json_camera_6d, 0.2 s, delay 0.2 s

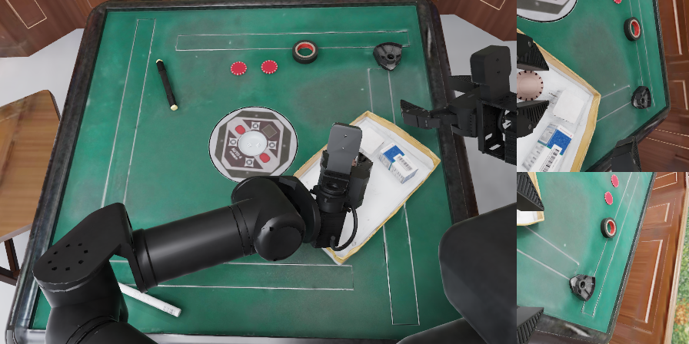R 322 -158 865, -33 -38 86, 89 -43 15, 108. L 176 -29 865, 25 -33 91, 96 24 -17, 38. Camera 848, -6 -43 -90
{"right": {"position": [0.322, -0.158, 0.865], "rotation": [-0.316, -0.815, -0.486, 0.888, -0.435, 0.152], "gripper": 0.108}, "left": {"position": [0.176, -0.029, 0.865], "rotation": [0.162, -0.912, -0.378, 0.956, 0.240, -0.171], "gripper": 0.038}}

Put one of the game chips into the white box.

{"right": {"position": [0.322, -0.158, 0.865], "rotation": [-0.316, -0.815, -0.486, 0.888, -0.435, 0.152], "gripper": 0.108}, "left": {"position": [0.179, -0.015, 0.890], "rotation": [0.159, -0.914, -0.373, 0.955, 0.238, -0.176], "gripper": 0.000}}
